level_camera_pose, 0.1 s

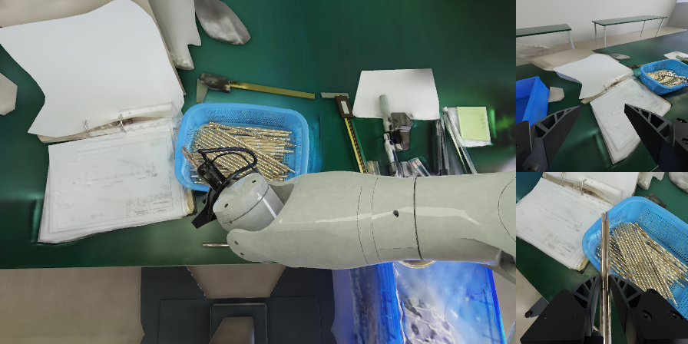R -77 657 136, -32 88 34, 75 2 66, 14. L -492 541 112, 29 57 77, 93 4 -38, 80. Camera 769, 0 96 26, 100 0 0
R481664284468588534575502566014 L377635278529557577593504462080

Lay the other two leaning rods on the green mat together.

R489665277459587526556502583000
